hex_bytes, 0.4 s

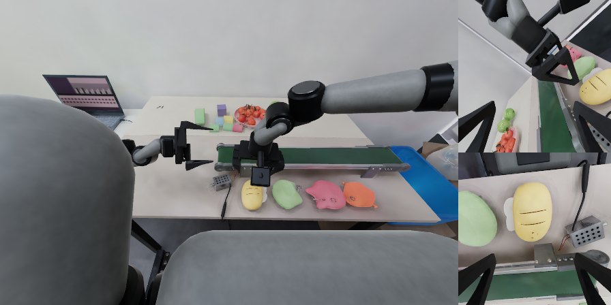R 79 388 300, -1 100 0, -99 -1 10, 88. L -56 324 342, 100 1 0, 0 77 -64, 90. Base. Camera 515, 0 72 70, 100 0 0

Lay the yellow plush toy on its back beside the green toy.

80A7ED78F80C805803000800800800800800800000800800800
